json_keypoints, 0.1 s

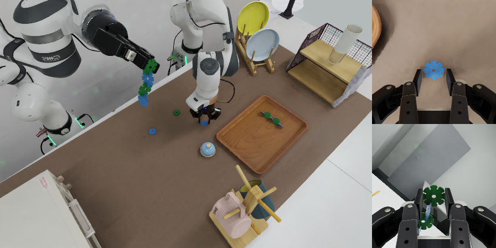R 561 -204 635, 100 6 6, 0 -69 73, 32. L 440 106 15, 0 0 -100, -75 -66 0, 42. Camera 877 -376 957, -42 36 -83, 65 76 -1
{"right": {"points": [441.6, -211.1, 628.2, 561.3, -186.5, 616.2, 561.1, -222.3, 654.0]}, "left": {"points": [439.8, 105.4, 135.1, 416.6, 85.0, 15.1, 463.0, 126.2, 15.2]}}

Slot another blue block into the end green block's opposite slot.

{"right": {"points": [441.6, -211.1, 628.4, 561.2, -197.5, 627.9, 561.2, -211.2, 642.4]}, "left": {"points": [443.4, 102.8, 129.0, 420.7, 81.9, 9.1, 466.5, 122.7, 9.0]}}
